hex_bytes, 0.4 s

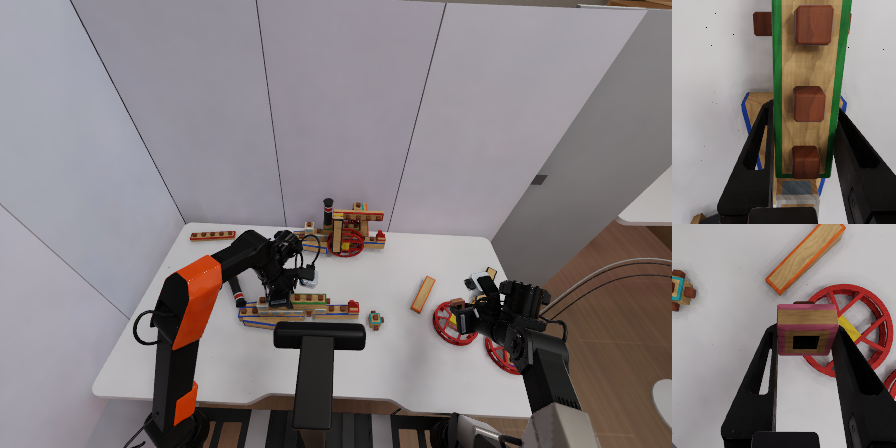R 326 626 329, -16 71 69, 97 0 23, 31. L -100 712 385, 26 97 0, 3 -1 -100, 31. Camera 808, 3 72 70, 100 -4 0

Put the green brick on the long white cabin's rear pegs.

800800800800800800FFF7E9801857800800800FFF
